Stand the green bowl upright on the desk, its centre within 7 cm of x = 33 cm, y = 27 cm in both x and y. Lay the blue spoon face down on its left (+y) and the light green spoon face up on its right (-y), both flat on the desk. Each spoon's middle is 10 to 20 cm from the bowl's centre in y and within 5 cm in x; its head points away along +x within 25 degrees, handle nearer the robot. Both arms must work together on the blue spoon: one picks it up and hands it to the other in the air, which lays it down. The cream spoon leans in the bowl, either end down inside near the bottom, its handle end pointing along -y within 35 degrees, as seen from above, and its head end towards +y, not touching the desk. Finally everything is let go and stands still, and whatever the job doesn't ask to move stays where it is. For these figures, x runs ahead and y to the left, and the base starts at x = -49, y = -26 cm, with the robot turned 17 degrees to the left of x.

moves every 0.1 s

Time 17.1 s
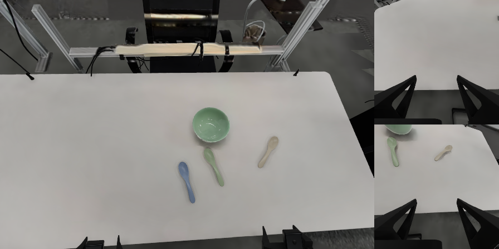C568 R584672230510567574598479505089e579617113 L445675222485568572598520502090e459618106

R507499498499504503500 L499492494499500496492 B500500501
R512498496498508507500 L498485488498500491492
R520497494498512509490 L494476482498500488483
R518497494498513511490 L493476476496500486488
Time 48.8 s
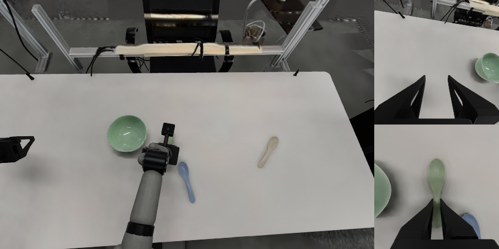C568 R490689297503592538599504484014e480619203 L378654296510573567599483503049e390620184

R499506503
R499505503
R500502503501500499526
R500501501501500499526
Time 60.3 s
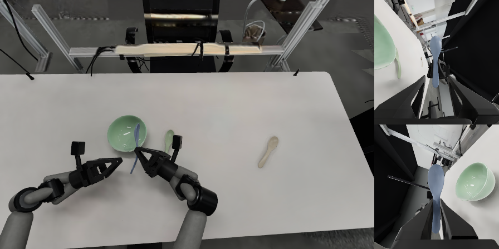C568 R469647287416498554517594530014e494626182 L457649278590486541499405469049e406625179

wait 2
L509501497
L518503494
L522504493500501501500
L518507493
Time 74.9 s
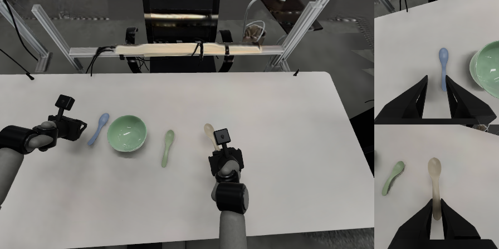C568 R536665290491581558596491527018e528617179 L410671316513585552597501474039e394608213

R475494501497487499490
R470492501496485498490
R472491502497487499490
R475489504498487498490
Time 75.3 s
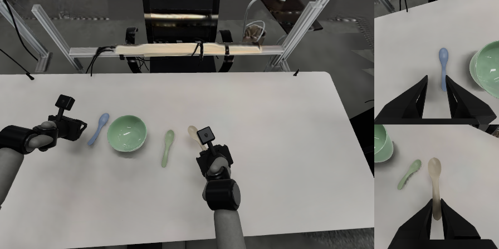C568 R526663290482584552590492544018e533614181 L410671317513585552597501474039e394608213

R470491501497485498490
R472492501497487499490
R476490503498487499490
R471491502497485498490
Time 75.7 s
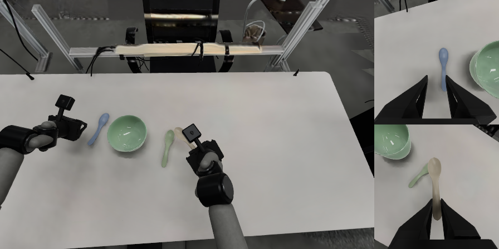C568 R514660289474586544580493560018e538610185 L410671317513585552597501474039e394608213

R473493502497487499490
R475490503498487498490
R473489503497485498490
R475492501497487499490
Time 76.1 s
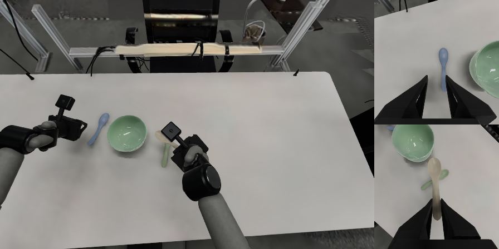C568 R502657289466588535566496575018e542604192 L410671317513585552597501474039e394608213

R477494505498489497490
R474499507497488495490
R468499506496488497490e500482531
R475501515497492495490e492485535
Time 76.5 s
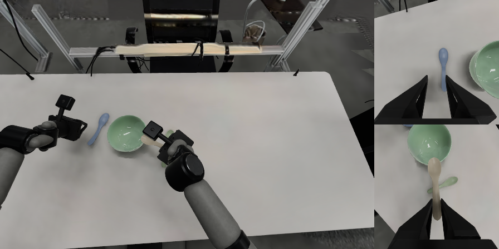C568 R492657290467591525554497584018e541599202 L410671317513585552597501474039e394608213

R475507519497494492490
R470511519496494492490
R469511520496495493490
R473511521497496492490
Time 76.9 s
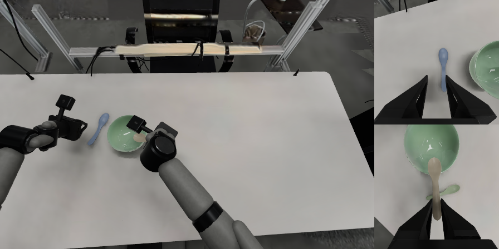C568 R482663296476596517548496588018e532596215 L410671317513585552597501474039e394608213

R475511518497496493490
R478511513497497495490
R484511511498498496490
R487511507499498497490
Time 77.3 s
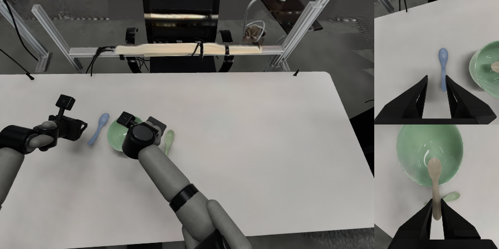C568 R475668301483598513546496589018e522595224 L410671317513585552597501474039e394608213

R489510504499498498490
R491507504
R493505504500498499490
R495505503
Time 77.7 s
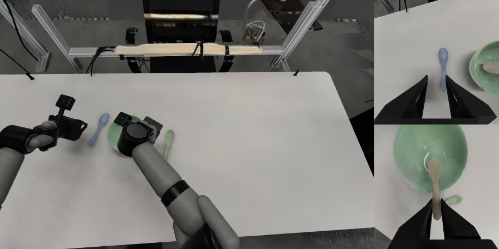C568 R472671302484598512545496589018e518595226 L410671317513585552597501474039e394608213

R497507502
R497508501
R498509501
R498505501
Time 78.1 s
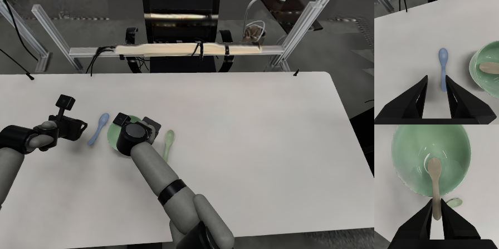C568 R471673302484598511544497590018e516596226 L410671317513585552597501474039e394608213

R499503500500499499523
R501501501501500499523
R501501501501500499521
hold
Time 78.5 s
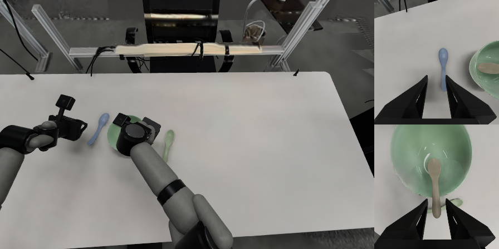C568 R471673302485598512544496590039e515596226 L410671317513585552597501474039e394608213

hold
hold
hold
hold
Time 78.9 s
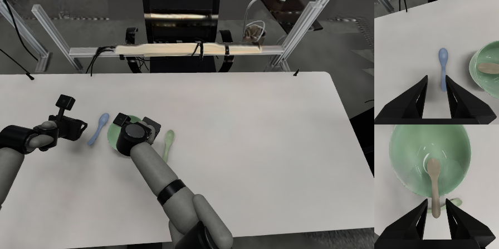C568 R471673303485598512544496590040e516596226 L410671317513585552597501474039e394608213

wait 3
R503492498
R506483496
R509472492
R515465492
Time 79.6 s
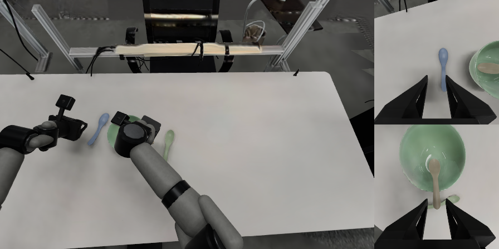C568 R472666301485598513544495590040e520594226 L410671317513585552597501474039e394608213

R514470493
R511478494
R506491494
R502498495
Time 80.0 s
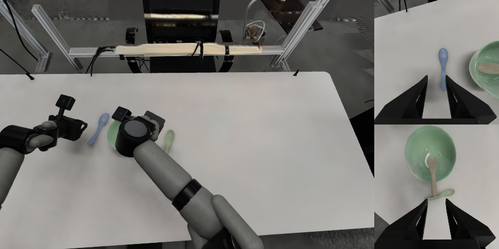C568 R476658301485598514544493590040e526590225 L410671317513585552597501474039e394608213

R500501496
R499501496
R499501496
R499502496
R500501498
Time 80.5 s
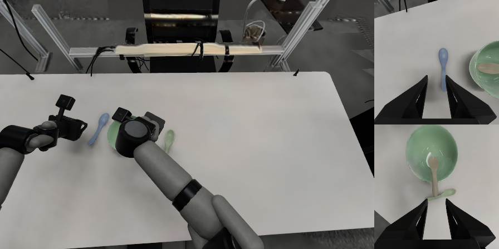C568 R476658300485598513544494590040e526590225 L410671317513585552597501474039e394608213

hold
hold
hold
hold
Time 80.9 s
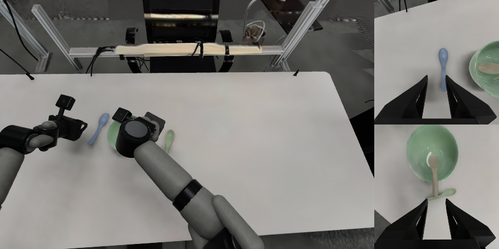C568 R476658300485598513544495590040e526590225 L410671317513585552597501474039e394608213

hold
hold
hold
hold
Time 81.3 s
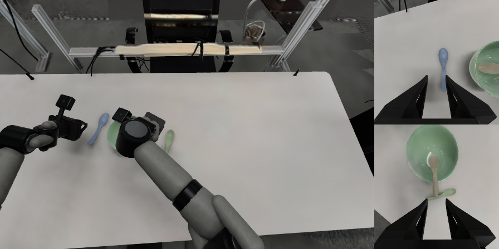C568 R476658300485598513544495590040e526590225 L410671317513585552597501474039e394608213

hold
hold
hold
hold
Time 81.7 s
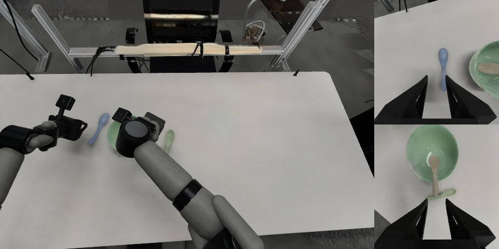C568 R476658300485598513544495590040e526590225 L410671317513585552597501474039e394608213

done
